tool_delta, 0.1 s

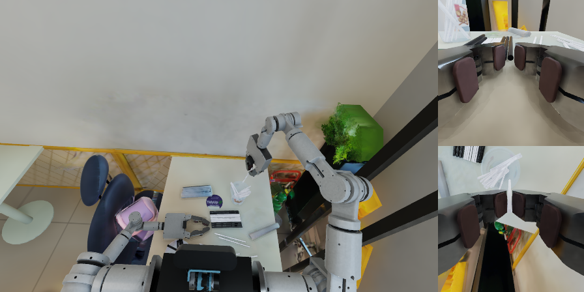R 220 985 634, -2 99 14, -35 -14 93, 19. L -23 1315 413, 99 12 5, 4 4 -100, 25. Camera 1335, 2 77 64, 100 -3 0

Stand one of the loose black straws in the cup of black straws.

R500498514501499500499 L499502501500500500505
